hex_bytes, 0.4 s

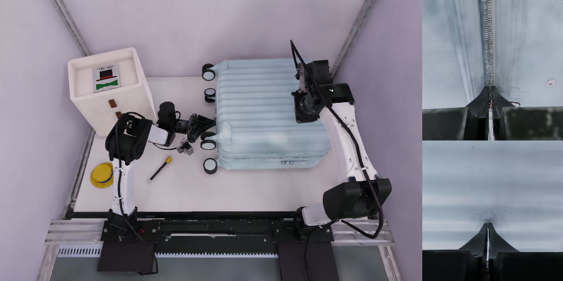R 272 706 508, 3 85 53, 100 -7 5, 0. L -25 843 590, 98 2 -20, -2 100 1, 0. Camera 971, -3 85 52, 100 4 0

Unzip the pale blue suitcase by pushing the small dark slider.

800800800800800800FFF6C28027CD8017D081BFFF
